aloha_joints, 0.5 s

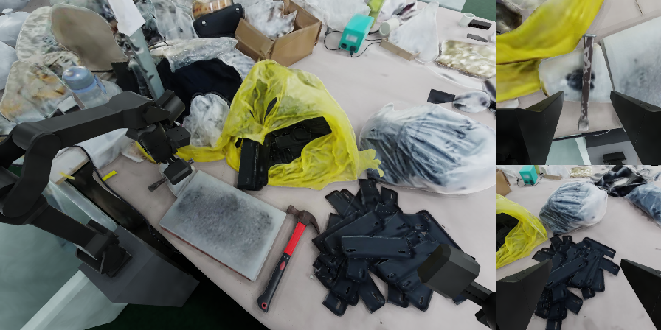R joints 0 69 74 -44 -1 0, 350 -306 290, 77 1 -63, 2 -100 0, 86. L joints 7 91 64 -61 0 20, 271 344 79, 2 -1 -100, -23 -97 0, 59. Camera 106 -46 681, 43 30 -85, 57 -82 0
[0.124, 1.594, 1.110, -1.072, 0.008, 0.358, 0.68, 0.005, 1.204, 1.285, -0.766, -0.010, -0.003, 1.00]

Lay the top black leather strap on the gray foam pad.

[0.101, 1.585, 1.173, -1.116, 0.039, 0.223, 0.76, 0.005, 1.204, 1.285, -0.766, -0.010, -0.003, 1.00]
